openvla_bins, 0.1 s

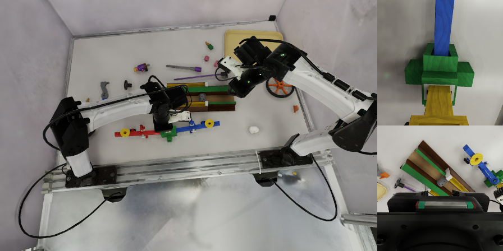R 165 -133 759, -28 14 95, -67 68 -30, 39. L -97 3 846, -1 36 93, 16 92 -35, 37. Camera 885, -2 -36 -93

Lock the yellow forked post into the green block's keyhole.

128 128 128 128 128 128 106 129 128 128 129 119 107 0
